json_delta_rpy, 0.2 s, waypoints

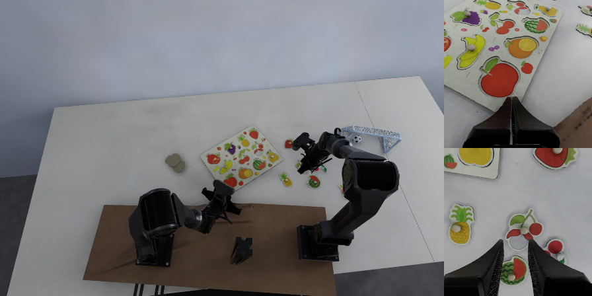R 288 -305 56, 9 9 -99, 65 -76 -1, 26. L 191 14 16, 61 -41 -68, -55 -83 0, 0. Camera -98 40 976, 46 -1 -89, -3 -100 -1

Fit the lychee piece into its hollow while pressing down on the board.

{"right": {"position": {"x": 8.4, "y": -5.2, "z": -6.4}, "rotation": {"roll": 0.2, "pitch": -1.2, "yaw": -1.4}}, "left": {"position": {"x": -6.2, "y": 5.7, "z": -9.6}, "rotation": {"roll": 1.6, "pitch": 2.1, "yaw": 0.0}}}
